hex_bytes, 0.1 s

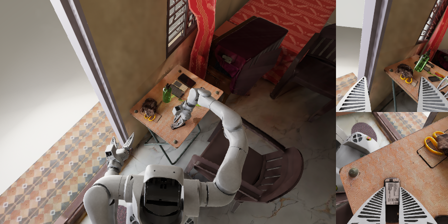R 93 1290 652, -32 94 -13, -39 0 92, 31. L -237 1127 480, 5 37 93, 95 -29 6, 119. Camera 1322, 2 86 50, 100 -3 0

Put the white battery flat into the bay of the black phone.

7FB805804800800800C6280080080080080080001D
